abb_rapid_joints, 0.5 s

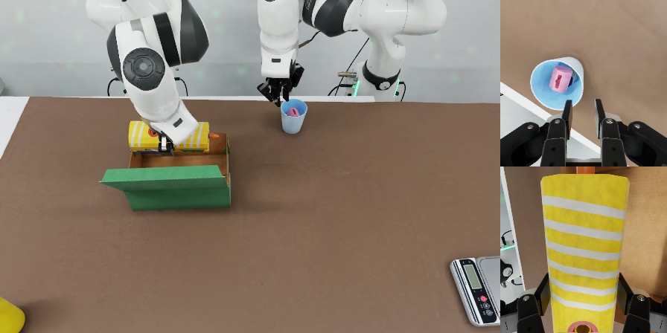R joints -12 2 31 -115 3 96 -73, 425 -237 155, -38 -7 -92, 92 3 -38, 69. L joints -7 -15 -48 -130 -11 113 -79, 276 45 140, -9 9 -99, 57 -81 -13, 27. Camera 1064 -33 896, -59 -1 -81, -1 100 0
T_ROB_R: MoveAbsJ [-12.0,1.8,30.6,-114.7,2.9,95.6,-72.9], vmax, fine, tool0;
T_ROB_R: g_MoveTo 68.9;
T_ROB_L: MoveAbsJ [-6.6,-14.8,-47.6,-130.2,-11.0,112.8,-79.0], vmax, fine, tool0;
T_ROB_L: g_MoveTo 27.1;

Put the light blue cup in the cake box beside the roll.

T_ROB_R: MoveAbsJ [-12.2,0.8,30.5,-114.8,5.3,97.5,-76.1], vmax, fine, tool0;
T_ROB_R: g_MoveTo 28.3;
T_ROB_L: MoveAbsJ [-6.3,-13.6,-48.2,-132.3,-9.5,115.9,-79.6], vmax, fine, tool0;
T_ROB_L: g_MoveTo 27.4;
